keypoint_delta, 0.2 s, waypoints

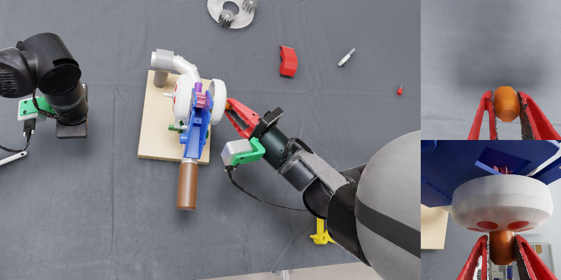R 169 515 256, -65 19 73, 1 -97 26, 20. L -118 659 247, 3 100 -1, -11 1 99, 19. Camera 700, 22 92 33, 97 -24 0

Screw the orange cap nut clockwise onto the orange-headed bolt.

R499500499498480503498519493 L494487503514500475511500514
